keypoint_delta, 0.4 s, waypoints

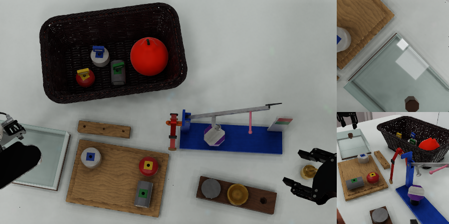R 231 853 154, -65 64 40, 53 0 85, 51. L -314 920 218, -8 99 11, -82 0 -58, 49. Camera 1025, 0 96 29, 100 0 0

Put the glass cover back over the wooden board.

R500500500497500496502500503 L504541496496500498503500503
